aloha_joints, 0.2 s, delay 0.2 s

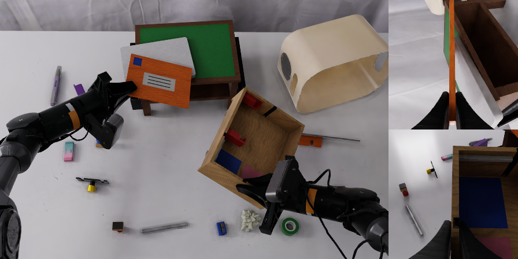R joints -2 88 -33 -87 -55 51, 274 -88 162, 32 85 -41, 92 -39 -8, 6. L joints 1 106 -64 79 -52 41, 465 152 211, 62 -73 -28, -10 28 -95, 5. Camera -9 8 972, 45 1 -89, 2 -100 0
[0.020, 1.848, -1.112, 1.384, -0.913, 0.714, 0.05, -0.031, 1.538, -0.570, -1.511, -0.965, 0.882, 0.06]

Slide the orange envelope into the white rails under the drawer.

[0.008, 1.850, -1.134, 1.511, -1.082, 0.750, 0.00, -0.031, 1.538, -0.570, -1.511, -0.965, 0.882, 0.00]
